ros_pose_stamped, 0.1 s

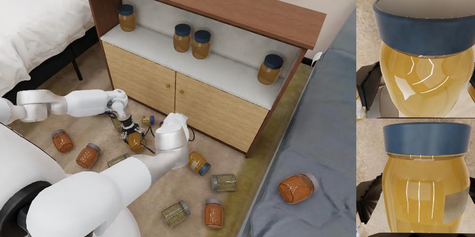R 567 -64 38, 8 17 -98, -2 -99 -17, 87. L 501 107 37, -6 -32 -95, 74 -65 17, 87. Camera 6 -415 1171, 53 29 -80, 51 -86 3
right_pose: {position: {x: 0.5674, y: -0.0642, z: 0.0375}, orientation: {x: -0.996, y: 0.013, z: -0.041, w: 0.084}}
right_gripper: {position: 0.0867}
left_pose: {position: {x: 0.5011, y: 0.1069, z: 0.0374}, orientation: {x: 0.902, y: 0.398, z: -0.095, w: 0.135}}
left_gripper: {position: 0.0867}

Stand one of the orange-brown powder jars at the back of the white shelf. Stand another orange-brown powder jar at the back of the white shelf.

right_pose: {position: {x: 0.5690, y: -0.0650, z: 0.0652}, orientation: {x: -0.995, y: 0.014, z: -0.045, w: 0.085}}
right_gripper: {position: 0.0657}
left_pose: {position: {x: 0.5047, y: 0.1103, z: 0.0591}, orientation: {x: 0.904, y: 0.395, z: -0.092, w: 0.133}}
left_gripper: {position: 0.0655}
